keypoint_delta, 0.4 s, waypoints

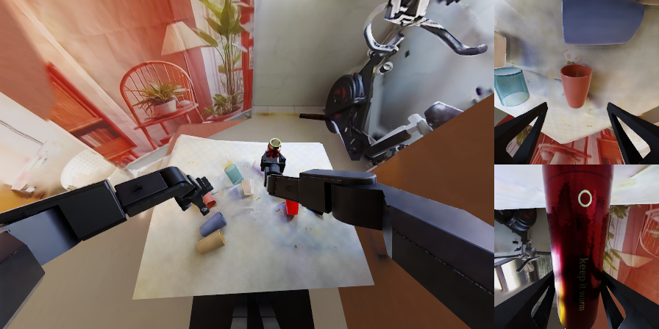R 124 621 420, 9 18 98, -100 -1 9, 61. L -203 644 216, 4 99 12, -77 11 -62, 93. Base. Camera 760, 0 87 50, 100 0 0

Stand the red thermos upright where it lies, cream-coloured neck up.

R497500500460500504540500496 L500503501496500499506497504 B500500500
